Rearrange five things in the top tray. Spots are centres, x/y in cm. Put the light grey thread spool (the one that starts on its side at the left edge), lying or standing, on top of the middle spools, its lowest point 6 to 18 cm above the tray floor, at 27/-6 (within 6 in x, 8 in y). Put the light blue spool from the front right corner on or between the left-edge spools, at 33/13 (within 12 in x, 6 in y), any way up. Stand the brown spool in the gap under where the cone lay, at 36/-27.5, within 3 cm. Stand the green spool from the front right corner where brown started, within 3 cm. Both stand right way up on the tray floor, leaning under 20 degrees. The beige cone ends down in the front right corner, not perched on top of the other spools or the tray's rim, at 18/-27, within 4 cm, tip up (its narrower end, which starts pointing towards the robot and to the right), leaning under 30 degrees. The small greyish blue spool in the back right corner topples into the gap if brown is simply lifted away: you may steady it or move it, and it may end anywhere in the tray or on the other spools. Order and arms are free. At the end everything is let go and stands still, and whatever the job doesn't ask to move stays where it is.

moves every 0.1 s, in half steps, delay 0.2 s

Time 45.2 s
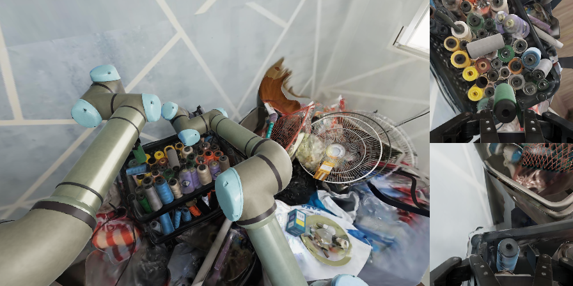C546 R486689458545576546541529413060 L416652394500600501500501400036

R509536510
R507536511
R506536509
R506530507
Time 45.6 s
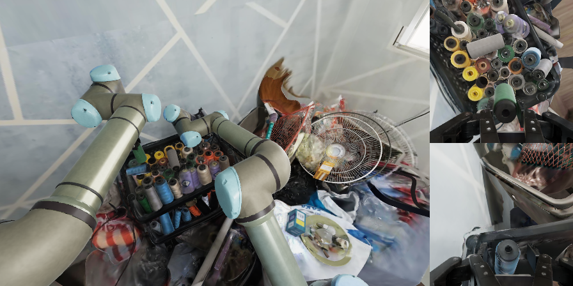C546 R488694459546576546540528413060 L416652394500600501500501400036

R505524505
R503516503498500501460
R501512502498500501460
R500508500500500500460
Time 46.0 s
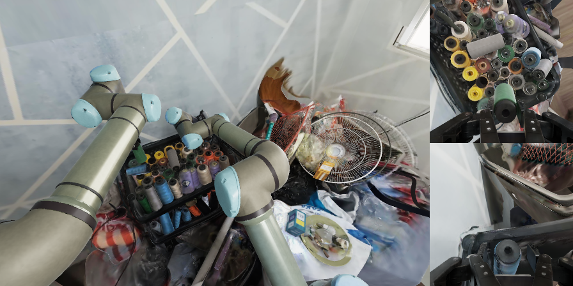C546 R488698460546576546540528413060 L416652394500600501500501400036

R500506500500500500460
R502506499500500500460
R500504500500500500460
R500504500500500500460
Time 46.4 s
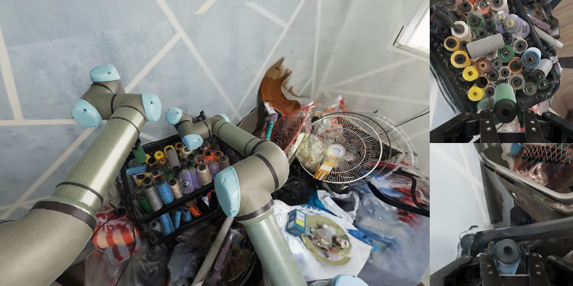C546 R489698461546577546540528413040 L416652394500600501500501400036

hold
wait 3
R502476499
R501450498
R501412498
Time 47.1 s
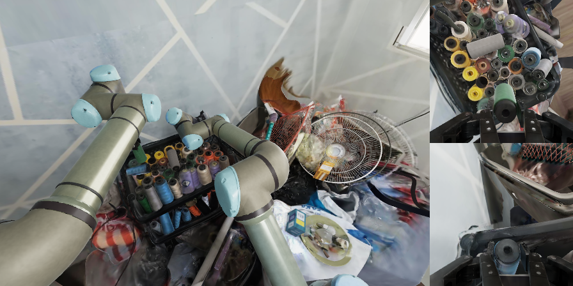C546 R489699461546577545540528413040 L416652394500600501500501400036

R501394498
R501388496
R501392496
R499418496499500504490
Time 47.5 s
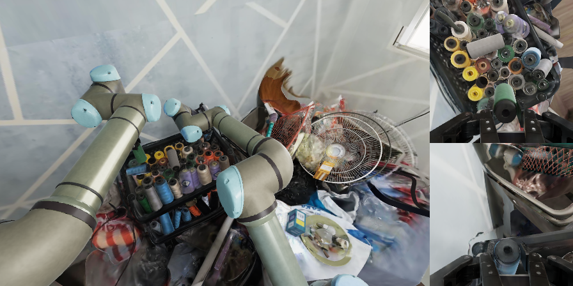C546 R489685460546577545541527413040 L416652394500600501500501400036

R497444495496498507490
R494470493487496520490
R494478493479494530490
R493484496477494537490
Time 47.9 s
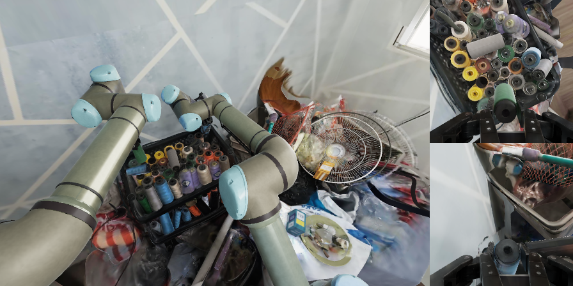C546 R489672459543579544540526412040 L416652394500600501500501400036

R493484496477494537490
R492484494476494535490
R492482494476494535490
R492484492476494535490
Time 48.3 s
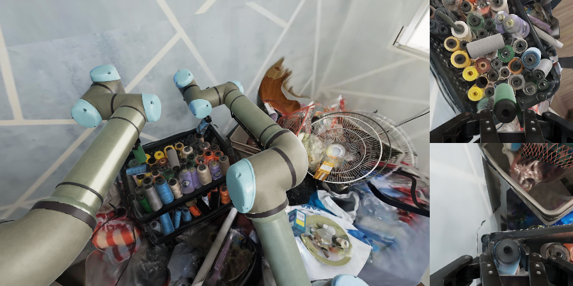C546 R487670458522592532538522410040 L416652394500600501500501400036

R492484494477494537490
R492484492475494538490
R490482492477494537490
R490486492476494535490
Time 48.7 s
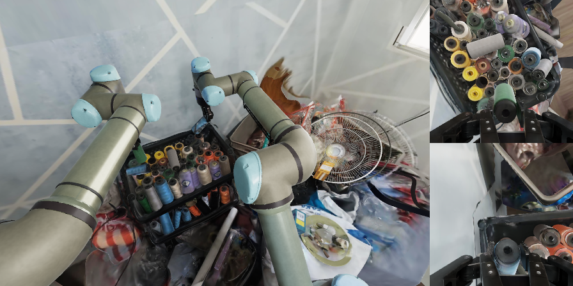C546 R486668456499599517537516409040 L416652394500600501500501400036

R492492494476494535490
R492490494474494536490
R492490494475494538490
R490490494474494536490
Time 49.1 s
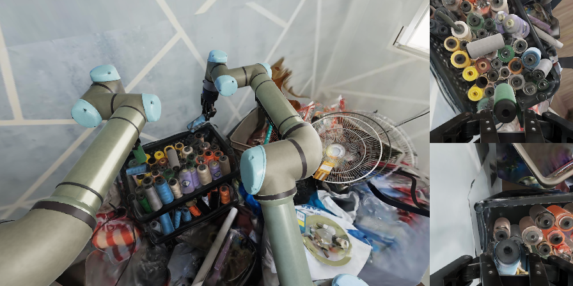C546 R484666455476597501538510408040 L416652394500600501500501400036

R492490494476494535490
R492490494476494535490
R492490492475494538490
R492488494475494538490
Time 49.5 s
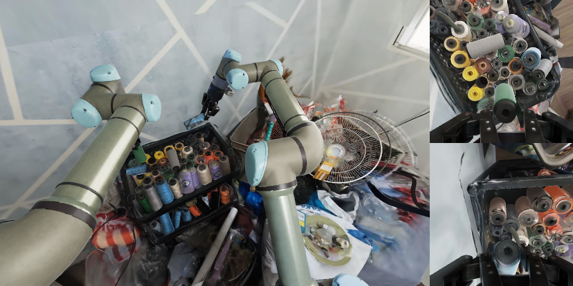C546 R482664453454588484539504408040 L416652394500600501500501400036

R492488494475494538490
R495492497485496523490
R498498501494498508490
hold
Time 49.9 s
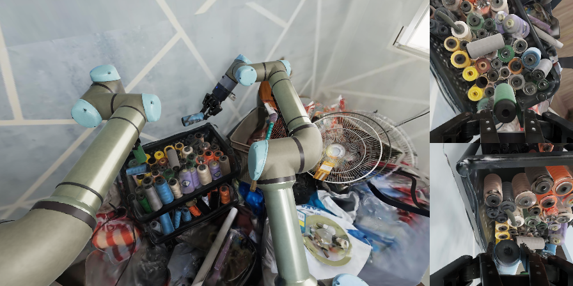C546 R481662452437571470542500409040 L416652394500600501500501400036

hold
hold
hold
R489508497
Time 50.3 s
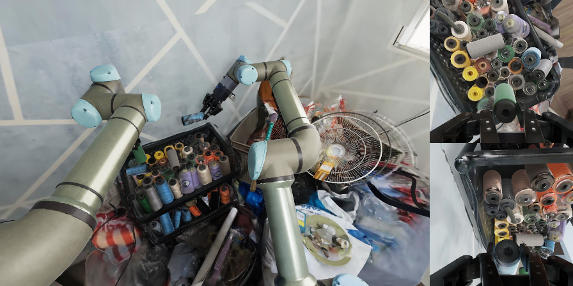C546 R481662452436570469543499410040 L416652394500600501500501400036

R462526491
R426550480
R396566468
R381578451
R380582437
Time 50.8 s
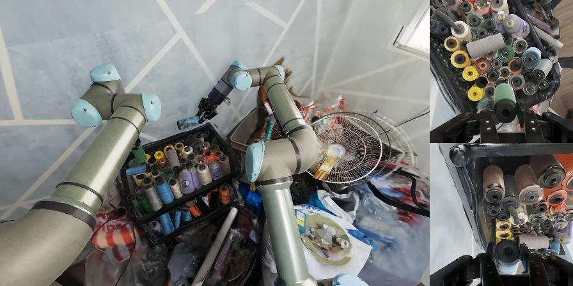C546 R472669450436570469543499410040 L416652394500600501500501400036

R391574428
R413560432
R446534452501502502490
R475512478
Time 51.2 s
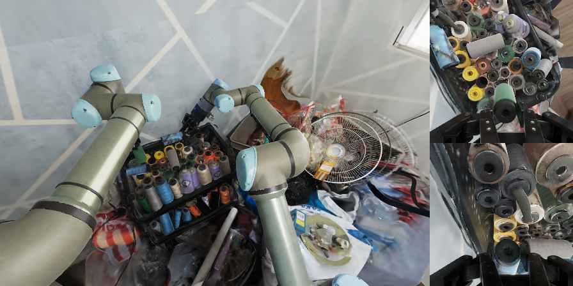C546 R451684439436570469543499410040 L416652394500600501500501400036

R495498495
R499494498
R500494500
R500494500
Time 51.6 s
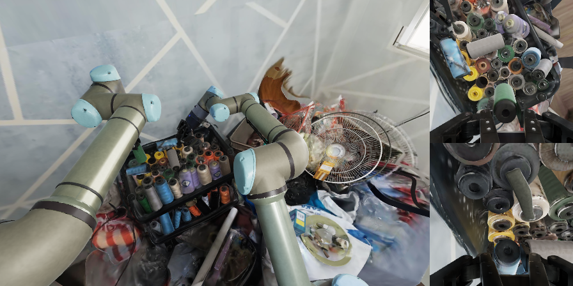C546 R446687434435570469542499409040 L416652394500600501500501400036

R498494501
R500496500
R500496500
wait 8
R500512500
R500524500502498499490
R500532500
R500530500
R498526499
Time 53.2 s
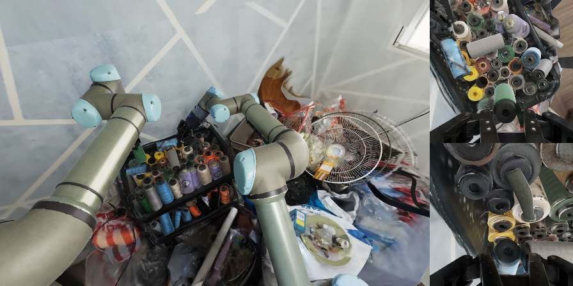C546 R446689434435570470543500410040 L416652394500600501500501400036

R498516499500500500517
R499512498500500500517
R499508498498500501517
R499502498498500501513
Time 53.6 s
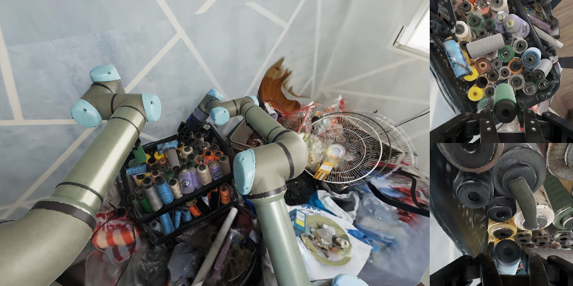C546 R446692434435570470543501410042 L416652394500600501500501400036

hold
R500504500
R500504500
R500504500
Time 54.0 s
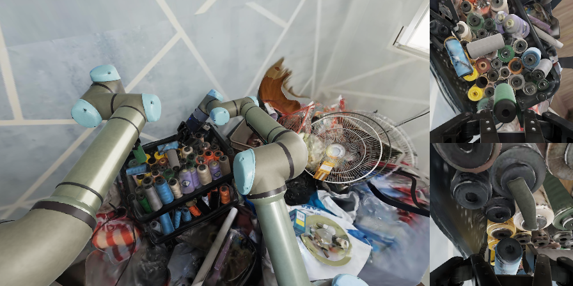C546 R446692434435570469543500410057 L416652394500600501500501400036

R500504500
hold
hold
R507480504
R512458507
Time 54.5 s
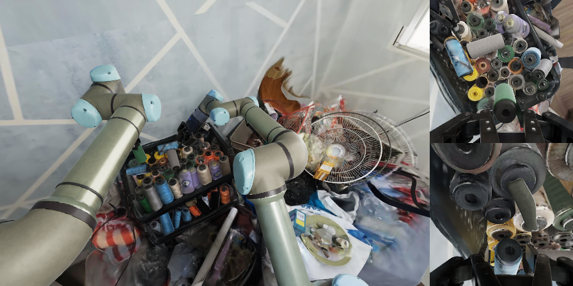C546 R446692434435570469543500410057 L416652394500600501500501400036

R532438518509498494500
R544430525516496490500
R561434535524492483500
R564440539528490480500
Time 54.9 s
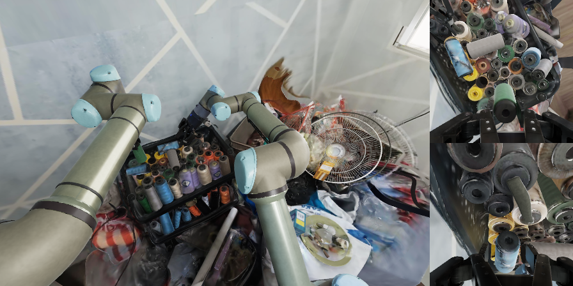C546 R450686436437572470543501410057 L416652394500600501500501400036

R569444541533490475500
R569444539533490475500
R561450535528492480500
R552456532524492483500
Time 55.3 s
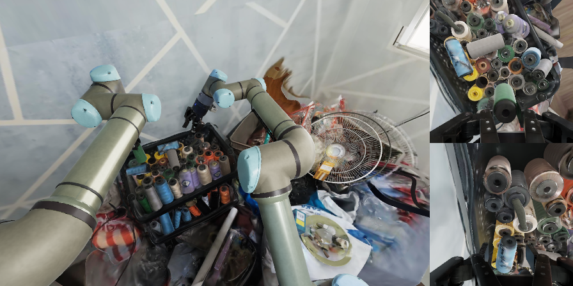C546 R462676443449584480550510414057 L416652394500600501500501400036

R529472517514496490500
R512484507507498496500
R500492500
R500494500
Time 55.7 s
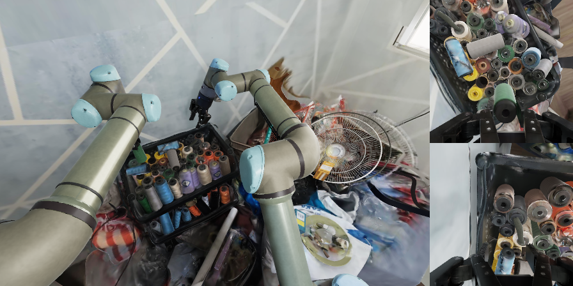C546 R470670448458590490554516417057 L416652394500600501500501400036

R500494500
R500494500
R500494500
R500494500
R500494500
R500496500
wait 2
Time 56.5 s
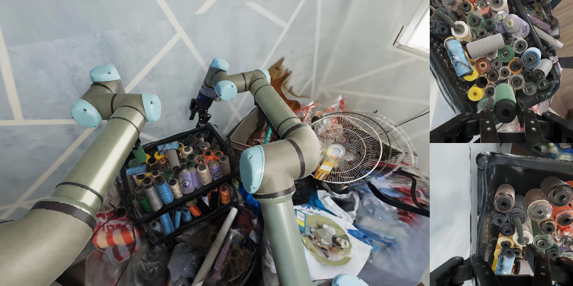C546 R470670448458590490554516417057 L416652394500600501500501400036

hold
R501510502503496495500
R507538511512486484500
R512574522525472468500
R516598529532464458500
R517600533534460456500
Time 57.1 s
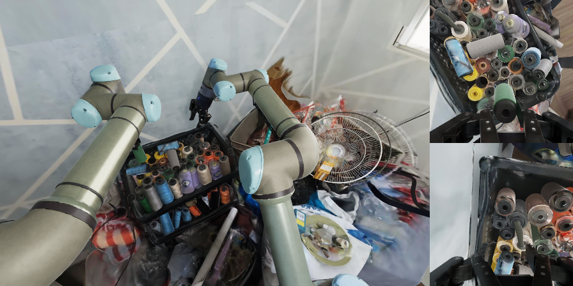C546 R471672449464593493559517421057 L416652394500600501500501400036

R516582529528466459500
R512556520517476473500
R504528507507490486500
R502514501
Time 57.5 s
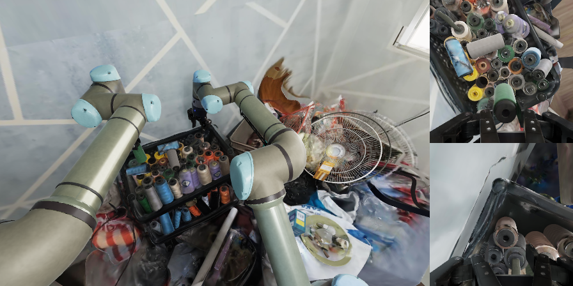C546 R473687455489599507579513440057 L416652394500600501500501400036

R499508498
R500506500
R500508500
R500508500
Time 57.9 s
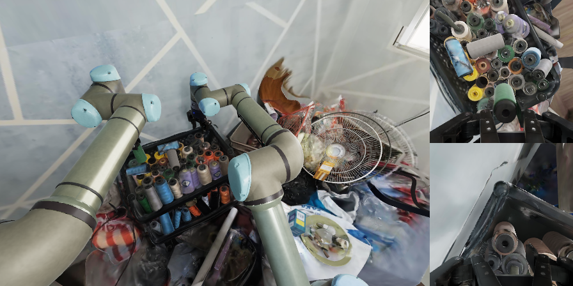C546 R474689455492599508581511443057 L416652394500600501500501400036

R500506500
R499506498
R499506498
R499508498
R500506500
R500506500
R500506500
R499508498
R499508498
R499506498
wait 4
R499512502
R497524503
R495532503
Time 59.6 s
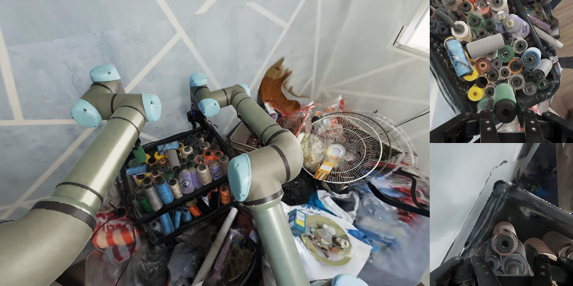C546 R474690455493599508581511443057 L416652394500600501500501400036

R494530502
R497526503
R499524502
R499522502
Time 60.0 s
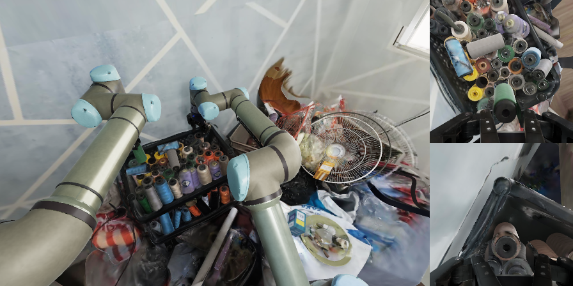C546 R473695456493599508581511443057 L416652394500600501500501400036

R498520501
R498518501
R498516501
R501514502
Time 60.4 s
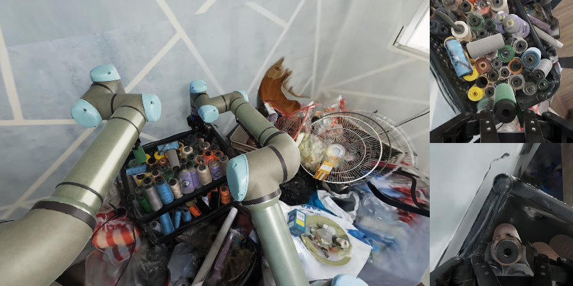C546 R473699456493599508581511443057 L416652394500600501500501400036

R500512500
R500512500
R500510500
R500506500500500500460
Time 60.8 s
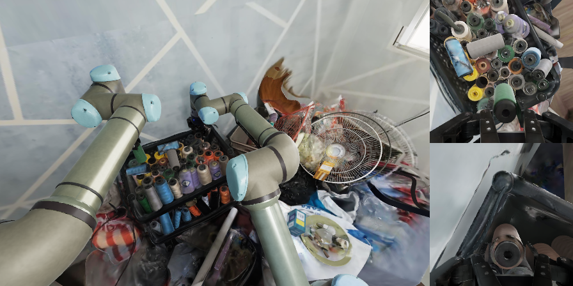C546 R472701456493599508581511443057 L416652394500600501500501400036

R500504500500500500460
R500502500500500500460
R500500500500500500460
R500500500500500500460
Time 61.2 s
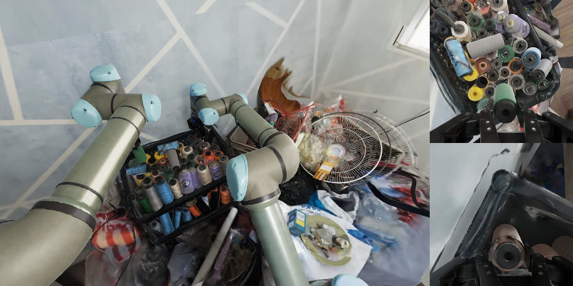C546 R472702456493599508581511443048 L416652394500600501500501400036

R500500500500500500460
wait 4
R502484501
R505468503
R505470503
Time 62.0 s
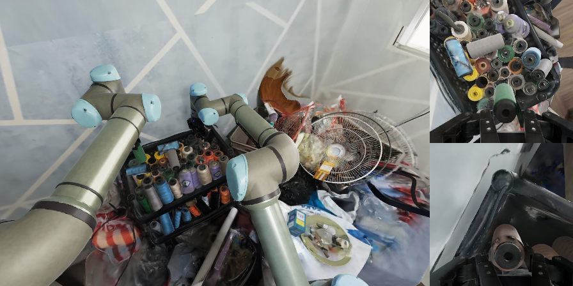C546 R472702456493599508581511443048 L416652394500600501500501400036

R503480503
R501490504
R501492502
R501494502
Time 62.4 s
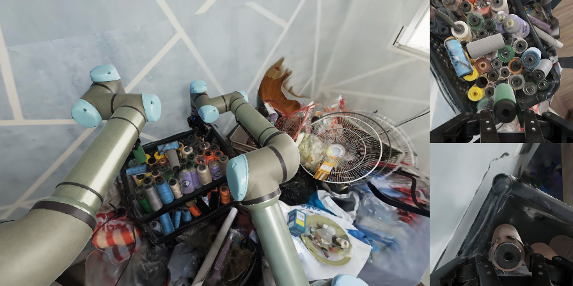C546 R473699456493599508581510443048 L416652394500600501500501400036

R502496501
R501494502
R502494501
R501492502
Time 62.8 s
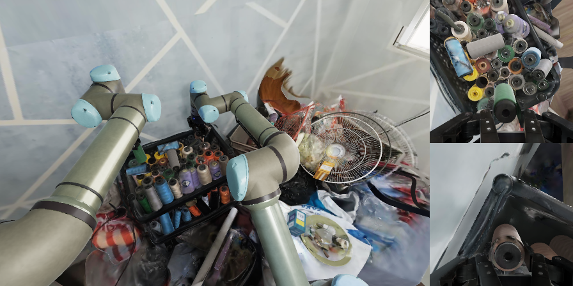C546 R473699456493599508581510443048 L416652394500600501500501400036

R501494502
R501494502
R501494502
R501494502
R501494502
R501494502
R501494502
R501496502
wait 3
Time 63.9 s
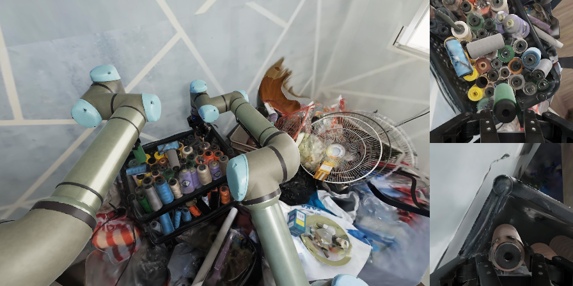C546 R473698457493599508581511443048 L416652394500600501500501400036

R513498501498500499490
R524498504
R533498506495500495490
R526502503
R523504494497500495490
R525510485497500497490
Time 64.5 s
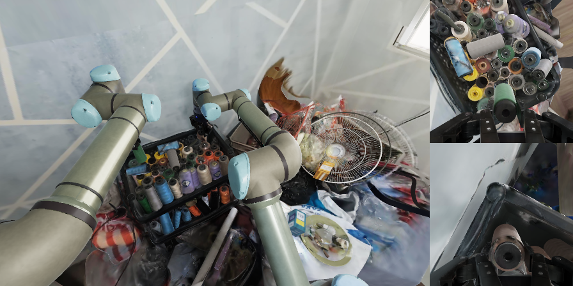C546 R477697457494600506582508443048 L416652394500600501500501400036

R528502482495500495490
R529500484495500495490
R528502482495500495490
R525502485
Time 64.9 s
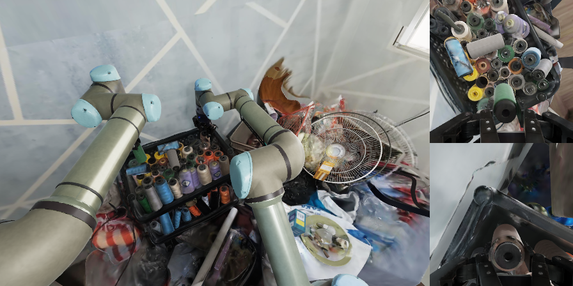C546 R481698455497600504582505443048 L416652394500600501500501400036

R523510484497500497490
R520516482
R519518478497498497490
R513512486
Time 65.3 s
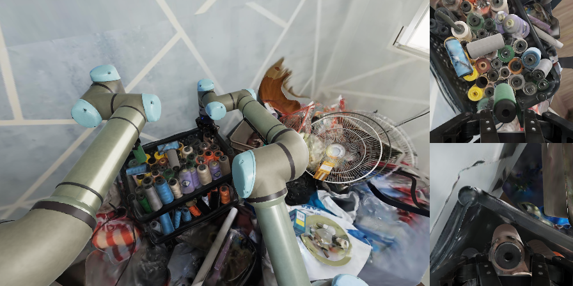C546 R486699452499600502582502443048 L416652394500600501500501400036

R506510492
R503512497
R503510497499500498514
R504506499499500498510
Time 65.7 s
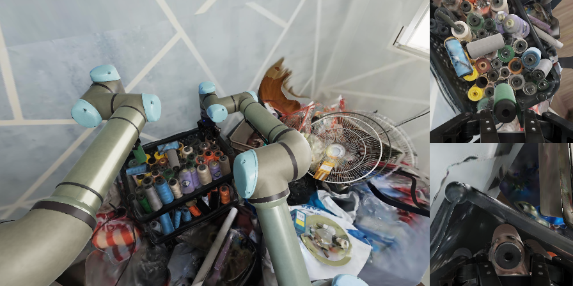C546 R488701450500600501582501443048 L416652394500600501500501400036

R502502499500500500510
R499504498498500501506
R499504498
hold
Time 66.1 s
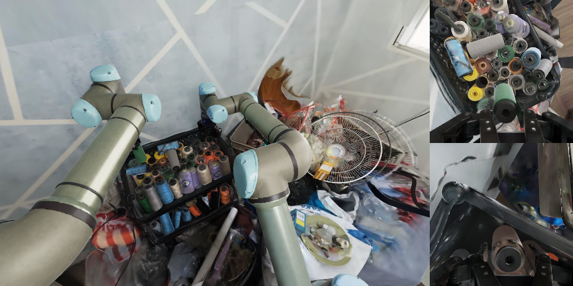C546 R488701450500600501582500443059 L416652394500600501500501400036

R499508498
R499508498
R499508498
R499508498
R499508498
R499506498
R500480500
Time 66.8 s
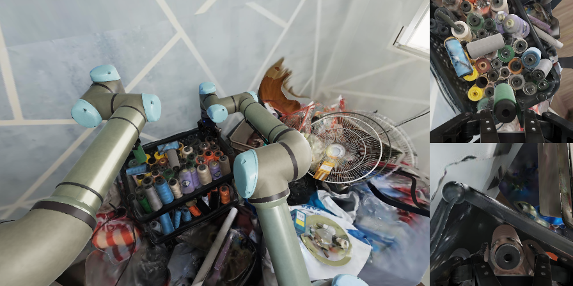C546 R488701450500600500582500443058 L416652394500600501500501400036

R500454500
R527422499502504499500
R553408498502508501500
R584404496502512499508
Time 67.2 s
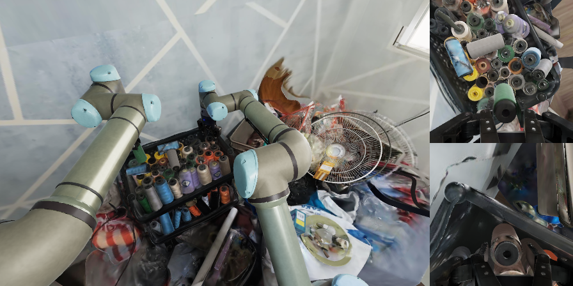C546 R489697450500600499582500443058 L416652394500600501500501400036

R592412496500514500508
R598416494500514500513
R598416494500514500506
R597416492500512500510
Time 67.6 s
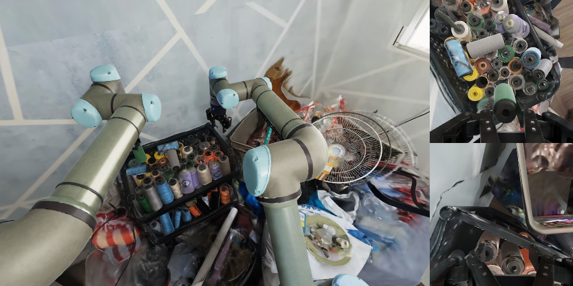C546 R503681449500600500578500437066 L416652394500600501500501400036

R597416492502512499505
R598416494502512499509
R598416494502514499505
R598416494500512500509
